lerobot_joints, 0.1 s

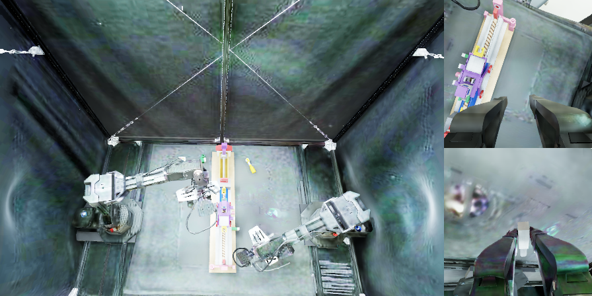R joints 23 7 26 -12 72 0, -80 -188 89, 28 -19 -94, 84 52 14, 11. L joints 12 8 -18 -21 104 76, 17 91 278, -35 3 -94, -33 93 15, 28. Camera -208 17 1216, 45 -1 -89, 2 -100 2
{"right_j1.pos": 23.4, "right_j2.pos": 6.8, "right_j3.pos": 25.7, "right_j4.pos": -11.9, "right_j5.pos": 71.7, "right_j6.pos": -0.3, "right_grip.pos": 18, "left_j1.pos": 12.1, "left_j2.pos": 8.1, "left_j3.pos": -18.5, "left_j4.pos": -20.7, "left_j5.pos": 104.1, "left_j6.pos": 76.2, "left_grip.pos": 47}

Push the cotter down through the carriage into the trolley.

{"right_j1.pos": 24.7, "right_j2.pos": 7.9, "right_j3.pos": 22.3, "right_j4.pos": -14.6, "right_j5.pos": 74.3, "right_j6.pos": -1.9, "right_grip.pos": 0, "left_j1.pos": 13.8, "left_j2.pos": 9.3, "left_j3.pos": -19.2, "left_j4.pos": -25.2, "left_j5.pos": 104.7, "left_j6.pos": 75.3, "left_grip.pos": 48}
